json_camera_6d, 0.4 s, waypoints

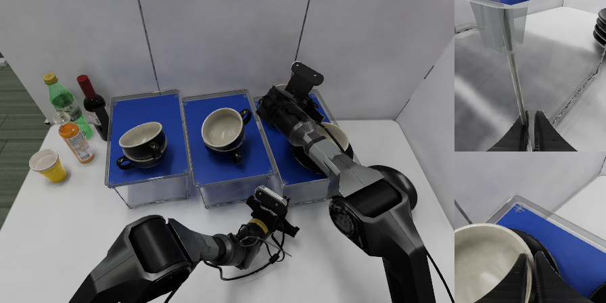R 205 -127 767, 49 -17 85, 75 57 -32, 6. L 153 133 773, 60 -37 71, 77 50 -39, 5. Camera 732, 0 -61 -79
{"right": {"position": [0.205, -0.127, 0.767], "rotation": [0.433, -0.803, -0.408, 0.755, 0.571, -0.323], "gripper": 0.006}, "left": {"position": [0.153, 0.133, 0.773], "rotation": [0.214, -0.782, -0.585, 0.769, 0.504, -0.393], "gripper": 0.005}}

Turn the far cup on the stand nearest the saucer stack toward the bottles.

{"right": {"position": [0.206, -0.125, 0.766], "rotation": [0.430, -0.804, -0.411, 0.751, 0.571, -0.332], "gripper": 0.022}, "left": {"position": [0.152, 0.135, 0.774], "rotation": [0.211, -0.790, -0.576, 0.771, 0.497, -0.398], "gripper": 0.000}}
